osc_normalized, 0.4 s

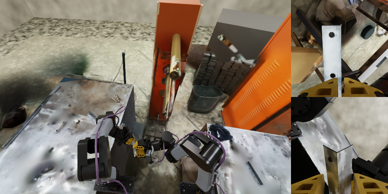R 145 130 127, -29 96 -1, 53 17 83, 27. L 212 159 92, 2 -70 -72, 58 -58 58, 2. Camera -94 67 852, 65 4 -76, 9 -100 2

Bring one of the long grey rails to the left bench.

[0.045, -0.132, -0.005, -0.002, 0.015, -0.005, 0.02, 0.005, 0.019, -0.003, 0.016, -0.004, -0.006, 1.00]
